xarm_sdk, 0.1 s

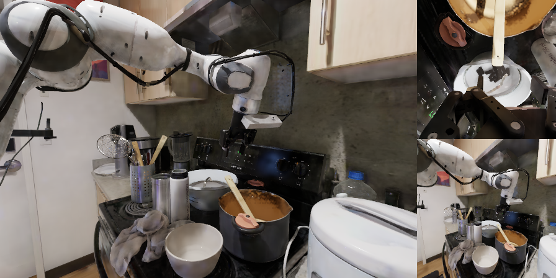R 668 -14 272, 9 35 -93, -98 20 -1, 70. Camera 159 -478 409, 64 76 -12, 77 -64 0
arm.set_servo_cartesian([667.5, -13.6, 271.7, -179.1, 20.9, -101.3])
arm.set_gripper_position(676)

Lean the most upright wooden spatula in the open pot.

arm.set_servo_cartesian([670.1, -18.2, 270.3, -179.9, 19.6, -102.1])
